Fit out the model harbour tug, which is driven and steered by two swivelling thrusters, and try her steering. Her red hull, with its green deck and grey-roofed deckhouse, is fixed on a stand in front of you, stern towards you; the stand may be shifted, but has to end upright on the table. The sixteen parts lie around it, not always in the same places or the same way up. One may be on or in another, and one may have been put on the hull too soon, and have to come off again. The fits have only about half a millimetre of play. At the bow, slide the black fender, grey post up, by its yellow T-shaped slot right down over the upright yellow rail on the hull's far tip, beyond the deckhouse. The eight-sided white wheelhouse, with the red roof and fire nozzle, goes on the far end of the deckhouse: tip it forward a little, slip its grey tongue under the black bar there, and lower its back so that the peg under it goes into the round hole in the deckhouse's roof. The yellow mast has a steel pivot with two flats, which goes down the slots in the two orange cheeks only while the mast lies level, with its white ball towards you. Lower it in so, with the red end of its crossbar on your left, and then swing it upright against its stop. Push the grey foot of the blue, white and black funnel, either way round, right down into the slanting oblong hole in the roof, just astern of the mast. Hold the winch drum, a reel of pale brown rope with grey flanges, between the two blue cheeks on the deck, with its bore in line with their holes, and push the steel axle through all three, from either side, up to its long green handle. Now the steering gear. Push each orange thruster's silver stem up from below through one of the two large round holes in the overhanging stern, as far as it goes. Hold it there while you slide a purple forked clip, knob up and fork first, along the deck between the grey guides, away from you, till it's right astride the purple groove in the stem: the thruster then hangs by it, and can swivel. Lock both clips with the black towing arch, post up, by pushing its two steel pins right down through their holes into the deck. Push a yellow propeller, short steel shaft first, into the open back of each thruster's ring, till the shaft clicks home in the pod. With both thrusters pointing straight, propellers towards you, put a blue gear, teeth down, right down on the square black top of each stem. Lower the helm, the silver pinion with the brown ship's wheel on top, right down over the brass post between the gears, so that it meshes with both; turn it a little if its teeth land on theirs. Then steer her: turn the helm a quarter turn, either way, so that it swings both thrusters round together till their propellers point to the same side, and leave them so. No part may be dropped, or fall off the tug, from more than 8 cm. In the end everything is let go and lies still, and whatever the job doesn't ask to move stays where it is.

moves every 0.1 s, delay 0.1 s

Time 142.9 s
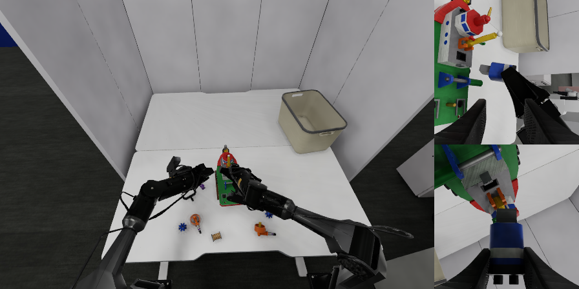C550 R515663358476562575413453512030 L489655348565543562547413512035

R493516513513490468490 L473518519527527532500
R497518510508494479490 L478515515522523526500
R499519508505497488490 L483512511516519519500
R501515505503499494490 L491508506509511511500
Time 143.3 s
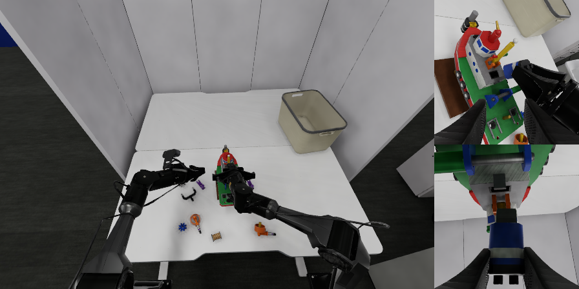C550 R510670362486557581401486493030 L480658356566549557573440468035

R503513503501500496490 L496506504504506505500
R503509500 L499504503
R503506499 L500503503
R504503499 L500503503
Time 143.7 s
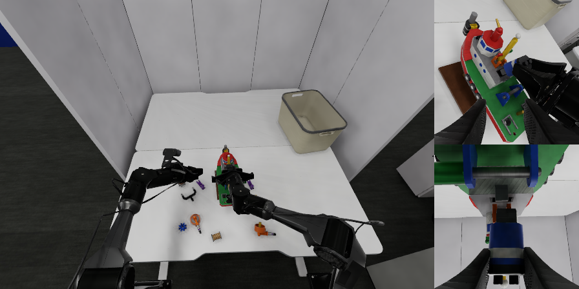C550 R509674363487556582401489492030 L479658356566550555574447459035

R504503499 L500503503
R504503499 L500502502
R504503499
R503502500
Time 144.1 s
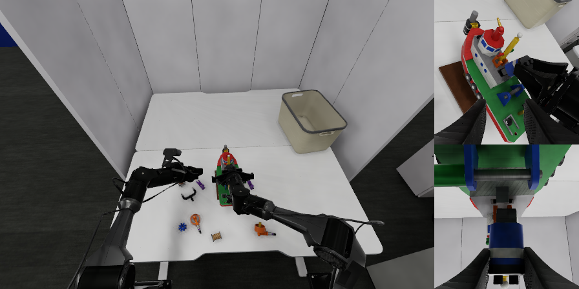C550 R509674363487557581401489492030 L479659357566551555574447459035

R502500500
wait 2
R502501500501501499490
R503502500502502499490
R503503500
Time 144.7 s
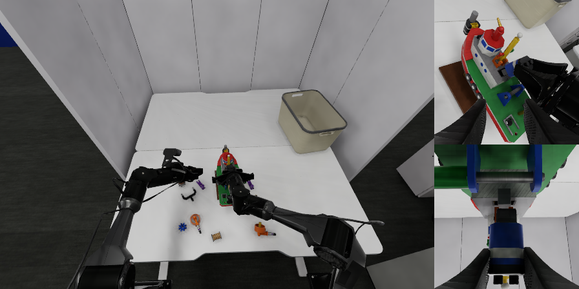C550 R510675363488556582401490492030 L479659357566551555574447459035

R502504501
R501504501
R500504501500501499490
R501504500
